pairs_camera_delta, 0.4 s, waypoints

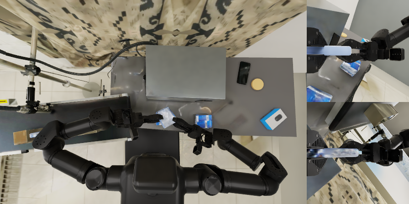R 127 115 867, -88 -48 -2, 32 -55 -77, 15. L 43 98 844, 92 -3 40, -32 55 77, 14. Camera 1089, 1 -5 -100

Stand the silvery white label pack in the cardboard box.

R: position x=+0 y=+1 z=-1 rotation rx=+0.0 ry=+0.1 rz=-0.1 grip=+29 | L: position x=+0 y=+0 z=+1 grip=-14
